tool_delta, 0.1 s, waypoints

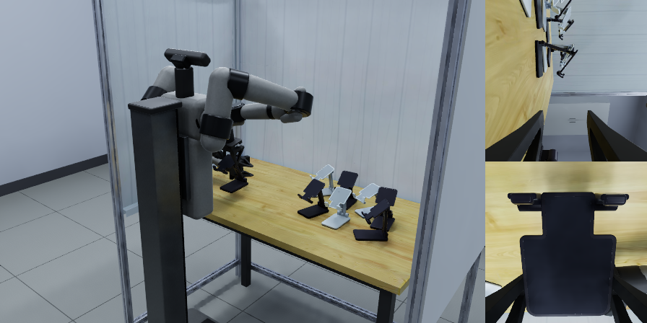R -49 648 1793, 12 98 18, -77 -2 64, 67. L 34 734 1899, 82 -1 -57, -1 -100 0, 38. Camera 821, 0 34 94, 100 0 0

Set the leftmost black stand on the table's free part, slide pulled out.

R508519506502503500485 L500500500501500500499
